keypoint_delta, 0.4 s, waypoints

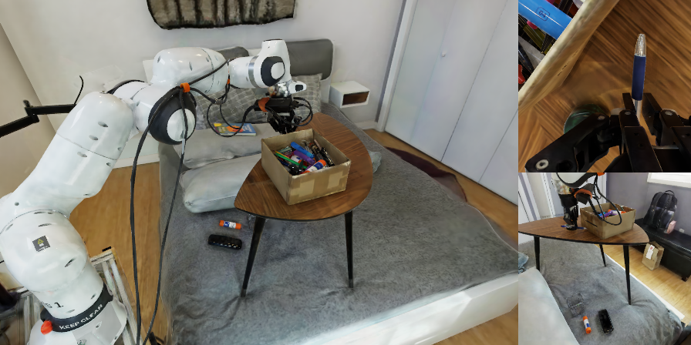R 104 508 926, 18 98 -10, -85 20 48, 10. Camera 552, -1 58 81, 100 1 0

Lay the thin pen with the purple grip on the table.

R500516496499500501516497490
